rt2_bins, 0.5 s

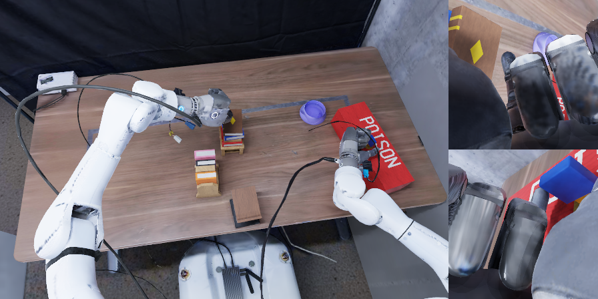R 496 -498 131, 15 -98 -14, -99 -15 -4, 51, tips -58 -135 240, -54 -196 241, -25 -147 137, -3 -149 134, 15 -155 126. L 647 17 242, 81 -14 -57, -17 -99 0, 79, tips -83 121 228, -86 216 227, -35 153 129, -16 156 127, 5 164 120. Camera 117 77 1038, 43 -8 -90, -18 -98 0

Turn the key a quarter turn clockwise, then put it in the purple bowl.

0 127 134 136 171 136 129 110 128 128 128 128 128 128 128 128 128 128 128 128 128 128 128 128 128 128 128 128 128 32 128 128 128 128 128 128 128 128 128 128 128 128 128 128 128
